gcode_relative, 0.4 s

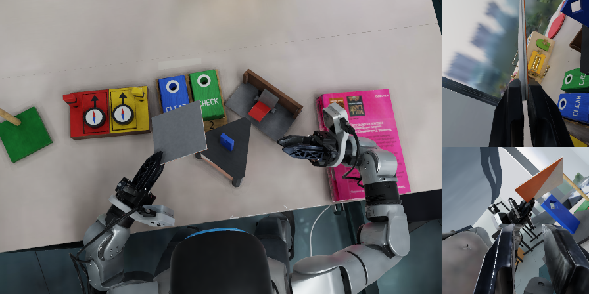R 241 -134 179, 9 93 35, 67 21 -72, 22. L 236 89 204, 78 -62 8, -21 -38 -90, 3. Camera 81 0 921, 22 -2 -97, -10 -100 0

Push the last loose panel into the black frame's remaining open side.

T1 G91 G1 X-0.3 Y0.2 Z0.4 A-0.1 B0.0 C0.0 S23.8
T2 G91 G1 X3.8 Y-35.1 Z15.9 A14.9 B-18.5 C-10.7 S0.0
